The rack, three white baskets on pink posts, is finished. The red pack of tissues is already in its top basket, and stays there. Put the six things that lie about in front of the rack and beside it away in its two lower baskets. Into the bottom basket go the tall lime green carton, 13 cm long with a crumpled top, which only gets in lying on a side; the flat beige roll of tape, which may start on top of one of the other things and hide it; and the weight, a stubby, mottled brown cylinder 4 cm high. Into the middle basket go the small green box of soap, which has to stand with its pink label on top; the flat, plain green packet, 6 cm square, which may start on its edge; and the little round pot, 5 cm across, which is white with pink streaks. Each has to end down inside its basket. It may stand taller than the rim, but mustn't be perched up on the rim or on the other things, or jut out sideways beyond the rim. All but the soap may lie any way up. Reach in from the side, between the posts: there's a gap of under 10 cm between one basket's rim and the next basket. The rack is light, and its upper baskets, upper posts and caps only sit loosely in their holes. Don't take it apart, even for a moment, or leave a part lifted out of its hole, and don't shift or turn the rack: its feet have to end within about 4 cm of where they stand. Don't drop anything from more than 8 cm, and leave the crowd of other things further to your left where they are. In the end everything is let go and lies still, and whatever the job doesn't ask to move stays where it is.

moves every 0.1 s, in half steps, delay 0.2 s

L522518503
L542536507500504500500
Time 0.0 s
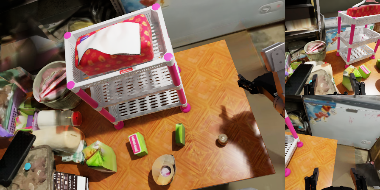C563 R531677335473555579595500533070e569674214 L377645255520524595598500479071e429649141

L578564513501506496500e551484479
L600582516501506496500e564474472
L618596511497508495500
L620594512500508494500
L620588512502504494500
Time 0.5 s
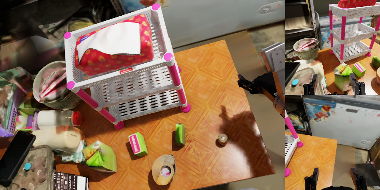C563 R531677335473555579595500533070e569674214 L395662258523524594597500476071e439646138

L623586511502502494500e550462481
L625582509504500495500e535456478
L630590502
L628586500502500494500
L626582501504498495500e537488504
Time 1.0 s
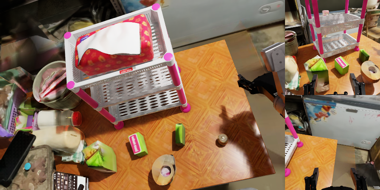C563 R531677335473555579595500533070e569674214 L425684260525523594597501474071e454641136

L622582500504496495500e520494502
L624582494504500495500
L601566495504498495500
L576550500e501514509
L542524501e489508501
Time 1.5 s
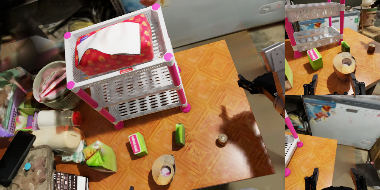C563 R531677335473555579595500533070e569674214 L453703260523519595597501476071e462640138

L520508498
hold
hold
hold
L508504526
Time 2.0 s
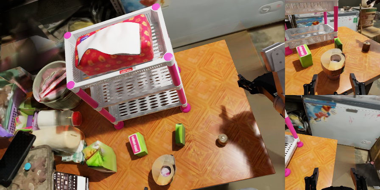C563 R531677335473555579595500533070e569674214 L458707260523518596597500477071e462642139

L513508551502500501500
L513504557e468540519
L510504547e455536510
L512504527
L509502518
L504502508e459510497
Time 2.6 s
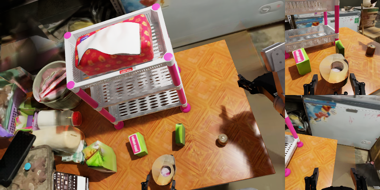C563 R531677335473555579595500533070e569674214 L460708270523517596597500477071e456648142

L503500505e446508493
L506500500500504500475
L504500501501502498475
L502500501501500498480e473504500
L502500501500500500480e473502498
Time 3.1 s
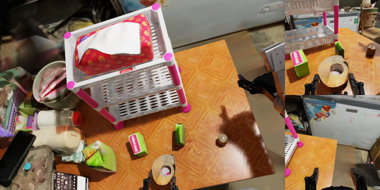C563 R531677335473555579595500533070e569674214 L461708271523517596597500477066e450650142

L504500499500502500480
hold
hold
hold
hold
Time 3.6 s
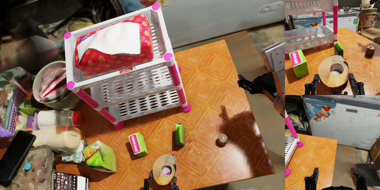C563 R531677335473555579595500533070e569674214 L461708271523517596597500476066e447650142

hold
L497482516
L494462532500496500490
L492450565500492500490
L490452587500488500490e478540535
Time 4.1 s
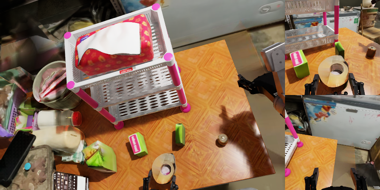C563 R531677335473555579595500533070e569674214 L460706274522518596597500477066e447652144

L488464608502480501490e481558557
L497480613501480503490
L501490595499480502490
L499492575499482502490e505542563
L501496540500492500490e484524535
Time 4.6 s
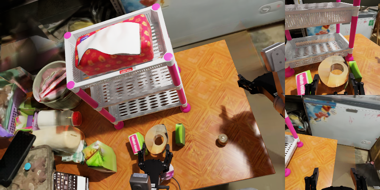C563 R531677335473555579595500533070e569674214 L457701297506521598600501494066e448661153

L508496515
hold
hold
hold
hold
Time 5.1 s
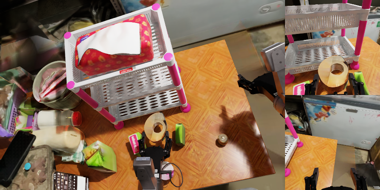C563 R531677335473555579595500533070e569674214 L458700302502521598600501497066e448667163

L502498532494500500490
L505496567487500500490
L508488599485500499490e486544594
L510490611483502501490e477546617
L511496615481504506490
L509504614479502506490
L513516603480502504490
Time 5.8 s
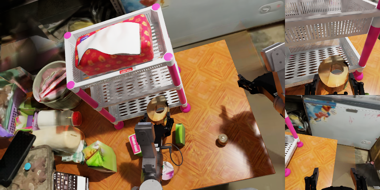C563 R531677335473555579595500533070e569674214 L459703324503538593600502496066e446673181

L509524594482502505490e479502622
L509528562485502506490e465498587
L505522537491504510490
L506516515494502504514
L503506505498500499505
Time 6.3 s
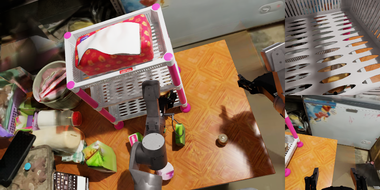C563 R531677335473555579595500533070e569674214 L462709342503551586600505493066e444676205

Le477500507
Le475500505
hold
hold
hold
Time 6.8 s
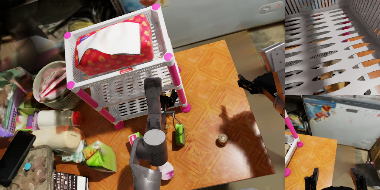C563 R531677335473555579595500533070e569674214 L463709343503552585600505493069e441675208

hold
hold
hold
R490516480500500500480 L485484487502506501500
R480534458500500500480 L473468474502510501500
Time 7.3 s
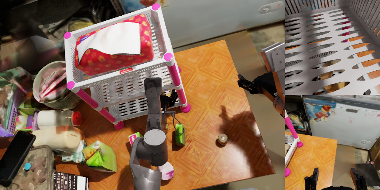C563 R531677335473555579595500533070e569673210 L463710343503552585600505493069e438675206

R460564422497498501487 L449452443502516501500
R451580400 L436444420504522499500e393490421
R444592381494498500500 L420440404506524502500e379474406
R444592376494498500500 L422442399503526503500
R446588377493498502500e518446401 L419438400503526505500
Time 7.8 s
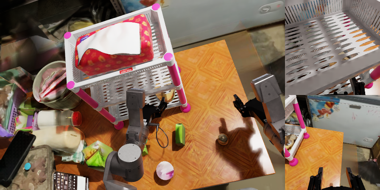C563 R523691318473554580595499532051e569669193 L451699328518550585597504476069e421672193

R448588376491498501500e524446420 L418436404504526506500
R458574396492496499500 L407432419504528506500
R466558417494496498500 L398432431502530507500
R485530457 L390430449503528509500
R492514480 L392434458501528509500
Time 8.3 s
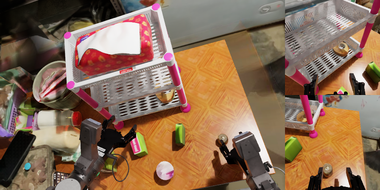C563 R512707293472556578594500533051e571660174 L432682305540548578587506451069e396656174

L406450471500522506500
Re514502509 L424460481500514506500
Re514502509 L461480489501506503500
L484494499
hold
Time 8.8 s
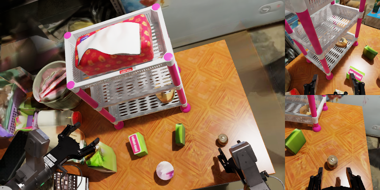C563 R511709291472557577594500534051e572658173 L413670298551549570577511437069e384641169

hold
hold
hold
hold
hold
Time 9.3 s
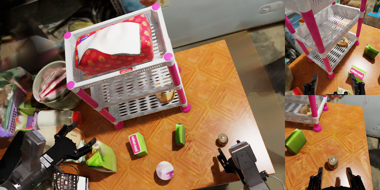C563 R511709291472557577594500534051e572659174 L413670298551549570577511437069e384641169

hold
R491516520
R481532540
R479532546
R484526541
R491516529
R496508520e508512526
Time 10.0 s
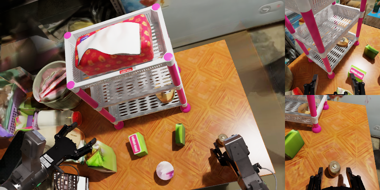C563 R508716298472557577594500534051e570663179 L413670298551549570577511437069e384641169

R499504510499502502460e515508520
R499500504500500500460
R497498501502500501472
R500500500502500501482
R500500500500500500482
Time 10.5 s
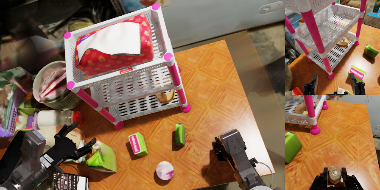C563 R507717300472557577594501533030e570666183 L413670298551549570577511437069e384641169

R500500500500500500482
hold
hold
R496478492513500506490
R495456484527500513490
R495454471536500524490
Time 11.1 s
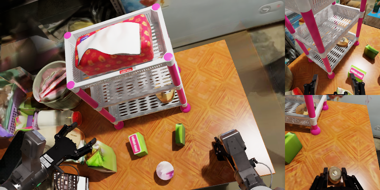C563 R507715301471553580594501533030e571665182 L413670298551549570577511437069e384641169

R497458465539498534490
R505472466526488550490
R510476476516480562490
R520470502492476556490
R511470518469470549490
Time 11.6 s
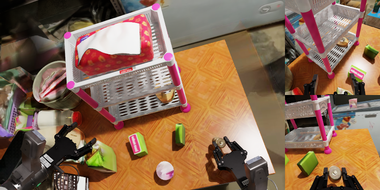C563 R506703294452514587586529542030e580659179 L413670298551549570577511437069e384641169

R495448536460472533490
R482448542453476516490
R465442543454480500490
R458444545458484488490
R441446546469490479490
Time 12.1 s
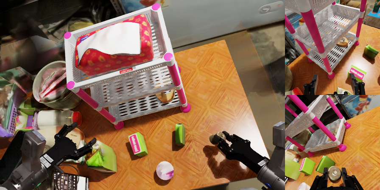C563 R503698299431535564566566535030e588661192 L413670298551549570577511437069e384641169

R431448549477494474490
R410456542487494468490
R402460544498496461490
R378478538513498454490
R359488538525498449490e383502613
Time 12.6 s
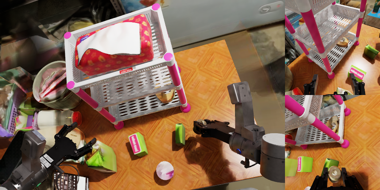C563 R488693308446568549584548524030e570672214 L413670298551549570577511437069e384641169

R358506523535498457490e422488598
R374512524546498462490
R404520511537500472490
R425516505528502480490
R463508505514502490490
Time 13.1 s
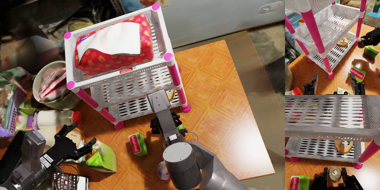C563 R459696315473565571595507530030e547673232 L413670298551549570577511437069e384641169

R484502499
R499496504
R499496502
R499496502
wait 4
R493498527504500501490
R484500554
R485504573506502500490
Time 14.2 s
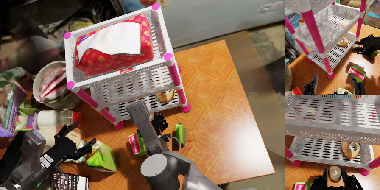C563 R453697317476561576596501529030e540671237 L413670298551549570577511437069e384641169

R483506579508502501490
R488518563e489476553
R491524546e495478547
R493544535
R491560533503502499490
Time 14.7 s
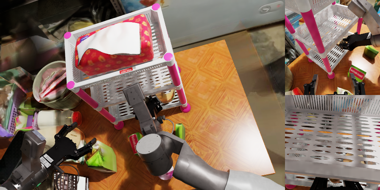C563 R449700333476558578596501528030e537667246 L413670298551549570577511437069e384641169

R496556520
R497538510e496488520
R499518504499498497517e503488522
R503506505501498496517
R503502503501500498513
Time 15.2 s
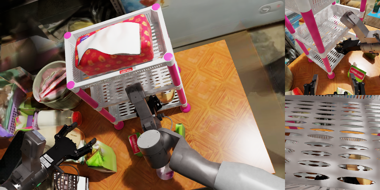C563 R448710337477558578596501528032e534664250 L413670298551549570577511437069e384641169

R504508499
R503506499
R503506499
R503504499
R501504498
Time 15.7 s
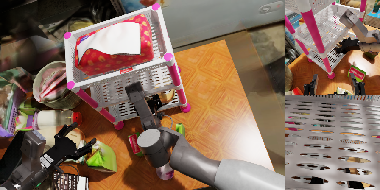C563 R448710338477557579596501528045e535663252 L413670298551549570577511437069e384641169

hold
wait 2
R504486489501492503500
R509470478501482504500
R519466456501470504500
R524466439503464503500
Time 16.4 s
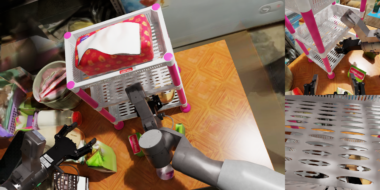C563 R448707335472557577594502534045e542664252 L413670298551549570577511437069e384641169

R533480418505458504500
R537488407505452504500e635492498
R549500388506444502526
R554500374506440502526
R560506368504438499517
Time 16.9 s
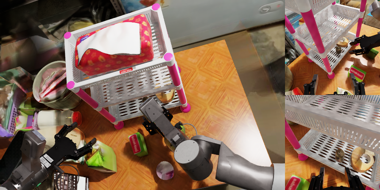C563 R455702314440553560572503569053e570663251 L413670298551549570577511437069e384641169

R559504370504436499500
R561510383506440502500
R562518394506444502500e580444482
R553524421503458497500e552462483
R542524442501470498500
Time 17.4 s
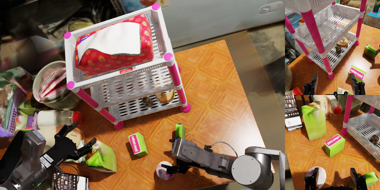C563 R468704281415549521524501597070e598650250 L413670298551549570577511437069e384641169

R520512471502484501500
R510508495
hold
hold
hold
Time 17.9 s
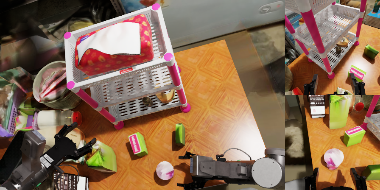C563 R473707274414550510511500599070e602647248 L413670298551549570577511437069e384641169

R476510503
R452524505
R446526503
R454526506
R463522505
R470518503
R480512502
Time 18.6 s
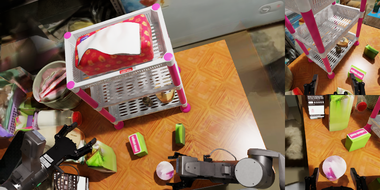C563 R463713275414549510511500599070e595653251 L413670298551549570577511437069e384641169

R487508502
R493504502498500499467
R496502501498498499467
R499500502500498500477
R499500502501500498483
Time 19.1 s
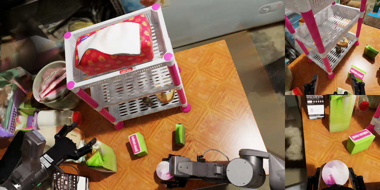C563 R460714275414550509510500599055e591655251 L413670298551549570577511437069e384641169

R500500500501500498483
R500500500500500500483
hold
R513476513
R525452525497496501490
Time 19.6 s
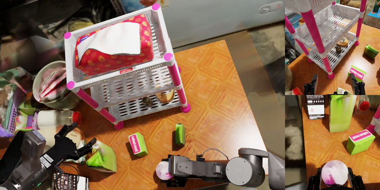C563 R459714275414550509510500599055e592653252 L413670298551549570577511437069e384641169

R543416556499494504490
R555400575499494502490
R563400598501494503490
R564408607501494503490
R568418621504496499490
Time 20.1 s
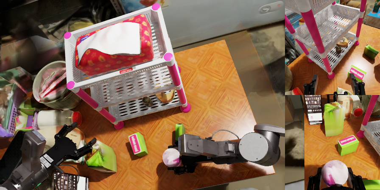C563 R470696286413549501503505600055e599644255 L413670298551549570577511437069e384641169

R569422624506498500490e512466514
R566424625506498500490e503474518
R565426622
R553422629504500501490
R540420629
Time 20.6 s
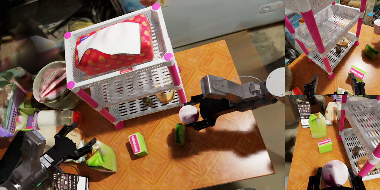C563 R487678314413549497499503600055e601634262 L413670298551549570577511437069e384641169

R512418630506500500490
R494420628506500500490
R480430601
R481448578
R487472540
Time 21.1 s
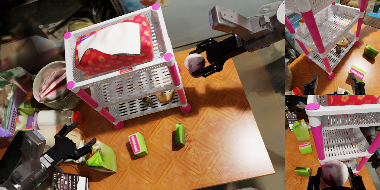C563 R491661343413549497498501600055e591628273 L413670298551549570577511437069e384641169

R493488515
hold
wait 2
R466500500
R435500500
R404500496
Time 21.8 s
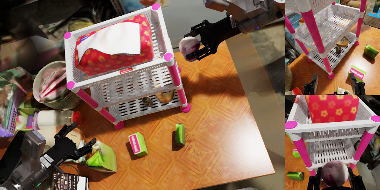C563 R488657349413549498499501600055e582626279 L413670298551549570577511437069e384641169

R398504498
R417514496
R444522498501498498490
R463550505501502496490
R465570505501502496490
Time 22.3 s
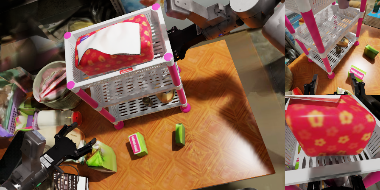C563 R467660348413550498497500600055e571627283 L413670298551549570577511437069e384641169

R477566501
R485548501499502496490
R493522502499502497517
R496508499498500499517
R500502500500500500513
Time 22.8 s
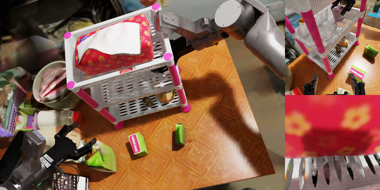C563 R462672349415552499499499600057e564630283 L413670298551549570577511437069e384641169

hold
hold
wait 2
R516492497 L504506501496518518500
R532482493500502500500 L505514504495534534500
R551470498502504501500 L503518505496548549500
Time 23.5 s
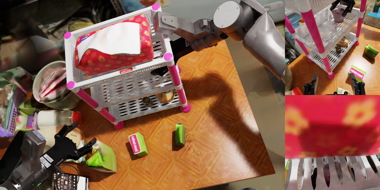C563 R462672349415552499498499600070e566630283 L414671298553552567573513433069e382637172

R561462501502506501500 L504522501494556557500
R580454507500508500500 L499522496496560564500
R591450511499506502500 L494518492500560565500
R603444513499508502500 L499512489501558561500
R608442512497510501500 L503508490504558558500
